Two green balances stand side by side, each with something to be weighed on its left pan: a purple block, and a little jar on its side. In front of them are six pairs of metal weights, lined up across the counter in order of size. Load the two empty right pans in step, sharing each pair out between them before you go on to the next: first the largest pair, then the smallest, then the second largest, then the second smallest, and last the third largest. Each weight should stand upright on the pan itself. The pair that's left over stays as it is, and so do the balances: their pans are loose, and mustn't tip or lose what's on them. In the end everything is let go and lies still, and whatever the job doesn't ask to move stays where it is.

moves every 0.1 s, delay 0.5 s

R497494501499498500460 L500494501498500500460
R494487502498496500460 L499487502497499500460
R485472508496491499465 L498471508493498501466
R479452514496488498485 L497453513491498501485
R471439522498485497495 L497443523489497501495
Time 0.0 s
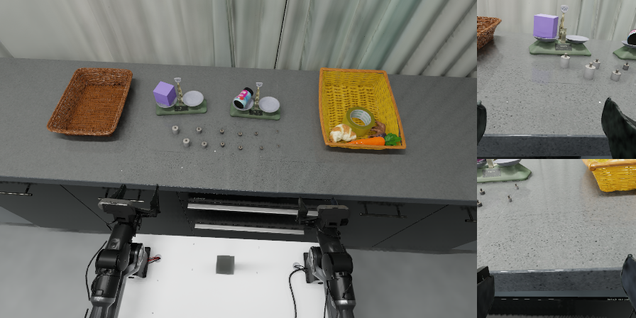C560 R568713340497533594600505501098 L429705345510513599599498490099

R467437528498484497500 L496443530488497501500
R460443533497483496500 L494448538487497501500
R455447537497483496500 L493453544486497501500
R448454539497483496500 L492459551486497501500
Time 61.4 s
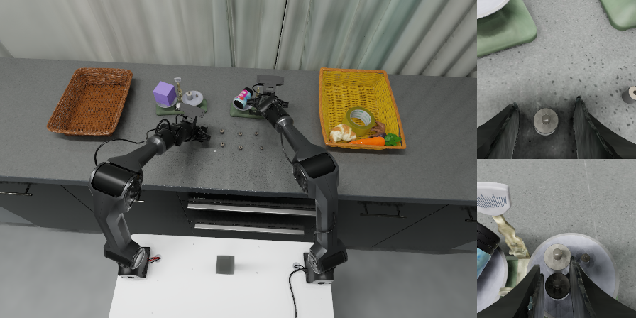C560 R531705435505569572600500493019 L469718411525571566593501463046

hold
hold
R500501500499500500514 L500499500500500500469
R499501499499500500506 L500499500500500500469
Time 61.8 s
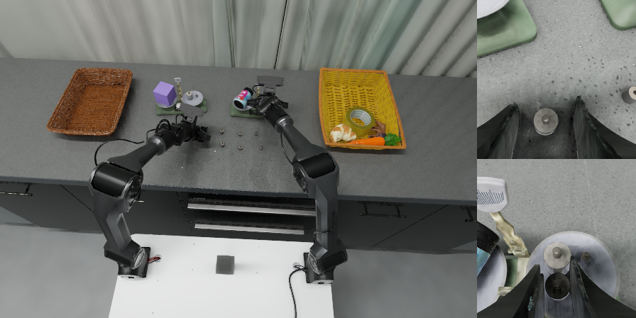C560 R531706435505569572600501493019 L469718411525571566593501463046

L500499500500500500483
hold
hold
hold
L500499500500500500507
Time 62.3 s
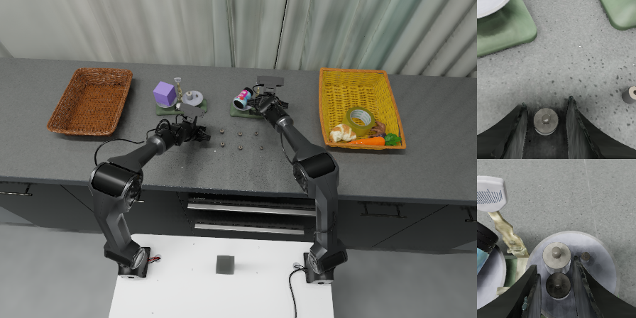C560 R531706435505570572600501493028 L469718411525571566593501463020

hold
hold
R500495500502499500500 L500487500
R500490500503499501500 L500476500
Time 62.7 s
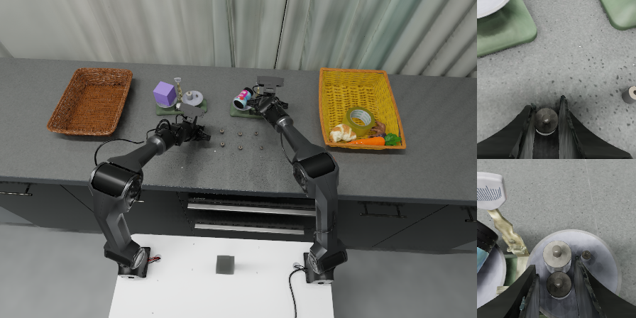C560 R531706434505570571600501493025 L469718411525571566593501463020

R499481499504499502500 L500460501501495500500
R499472498506499502500 L499449502502490500500
R499469482505498502500 L493446507501479500500
R498469466504497501500 L490447510501472500500
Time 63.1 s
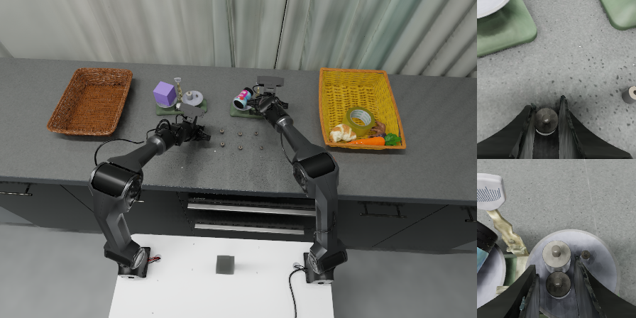C560 R531706434505570571600501492025 L469718411525571565593501463020

R501477451503494500500 L480454524500464500500
R502484444503490500500 L472461536500460500500
R520490454502489500512 L472480544499470502500
R536494467502490499512 L475493546499481503500
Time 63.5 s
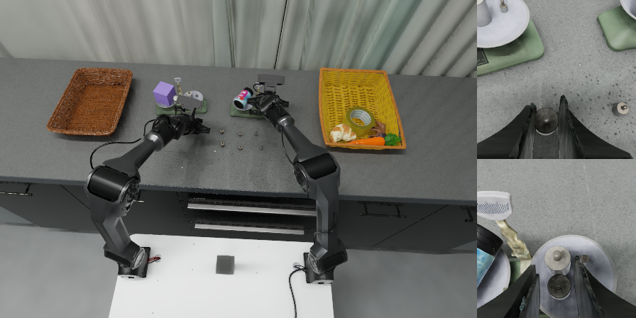C560 R532701433504568573600502493025 L468705412519571568596500473020

R555497485500493498507 L480500537499491504500
R566500497499495498500 L483501526499494505500
R562502503498498499500 L488497512500497504500
R553503504498500500500 L492494503500498504500
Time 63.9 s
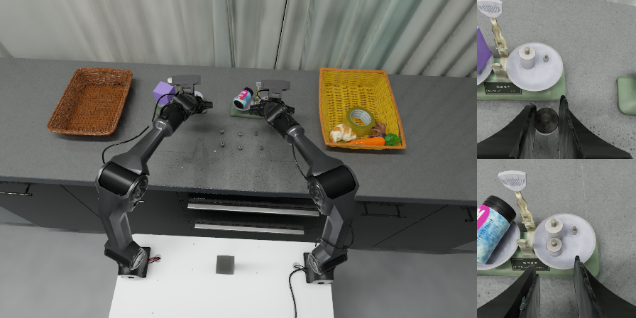C560 R533694416498567574600502501030 L464691424495570571599496511020

R537504503497502501500 L493491499501499503500
R526505502497503502500 L493490498501499503500
R512503503498503502500 L493491498501499503500
R504502504500502503500 L492491498501499504500
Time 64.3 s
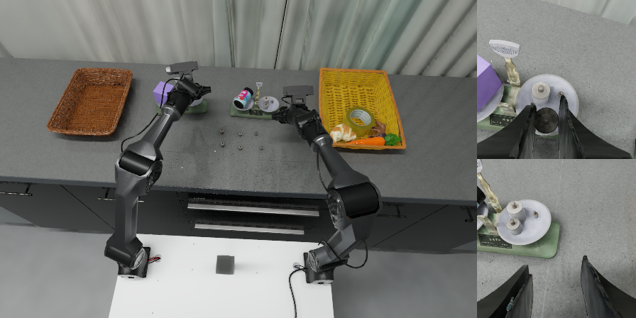C560 R554692412495568573600499508036 L461694435488572569598498519020

R500502504500501503500 L493491498501499503500
R500503504500501503500 L494491499501499503500
R500503504500502503500 L496492500
R499503505501502503500 L498495500
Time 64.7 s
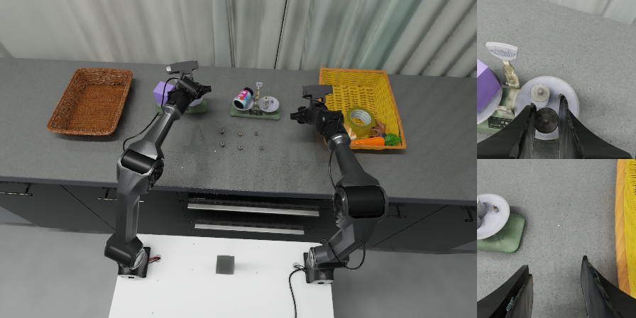C560 R564692411497571571600498506036 L461694435488572569598498519020

R499504504501502503500
R499503504
R500504503
R500503501
